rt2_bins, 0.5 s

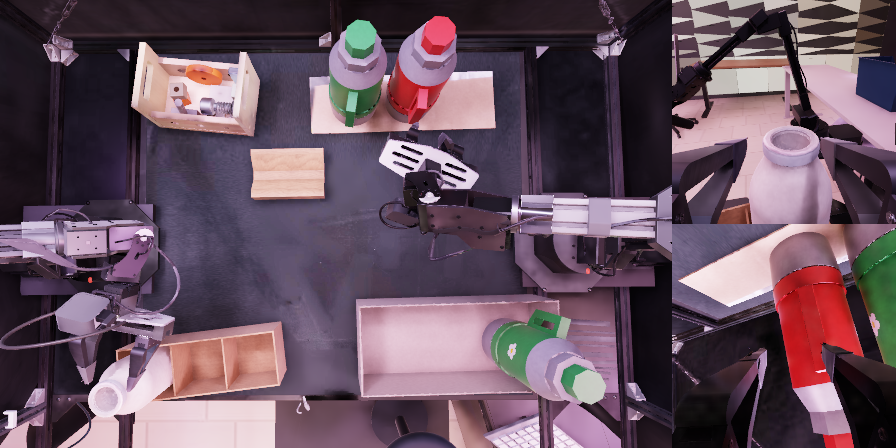R 185 -161 176, 67 -16 -72, 36 93 12, 40. L -200 342 240, -98 20 -1, 20 98 0, 57. Camera -13 -3 857, 7 0 -100, -2 -100 0

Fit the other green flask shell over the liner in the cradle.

0 112 118 131 163 143 92 74 128 128 128 128 128 128 0
